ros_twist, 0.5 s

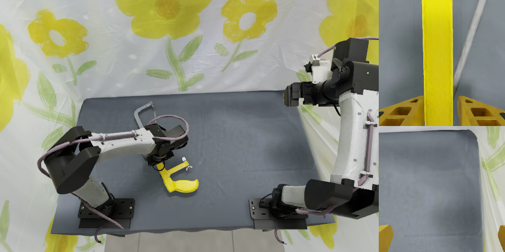R 270 -354 311, 46 0 -89, 1 -100 1, 94. L 192 138 40, 23 22 -95, 46 -89 -9, 27. Camera -146 -14 872, 50 2 -87, 0 -100 -2

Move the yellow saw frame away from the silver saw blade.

right_twist: {linear: {x: 0.000, y: 0.000, z: 0.000}, angular: {x: 0.00, y: 0.00, z: 0.00}}
right_gripper: {position: 0.094}
left_twist: {linear: {x: -0.001, y: -0.088, z: -0.002}, angular: {x: 0.02, y: 0.01, z: -0.68}}
left_gripper: {position: 0.000}
